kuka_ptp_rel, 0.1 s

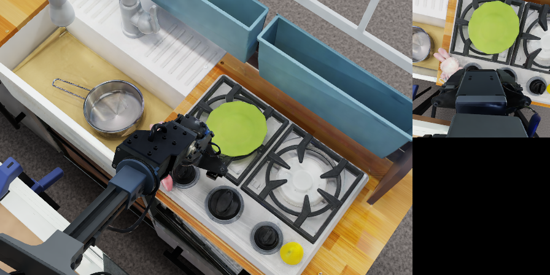R joints 11 -9 42 2 44 -4, 256 47 72, 23 5 -97, 22 -98 0, 52. Camera 79 -118 753, 29 24 -93, 64 -77 0

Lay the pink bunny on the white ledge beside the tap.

PTP_REL {A1 0.58, A2 0.32, A3 -0.25, A4 0.25, A5 0.72, A6 -3.90}
GRIP(51.6)
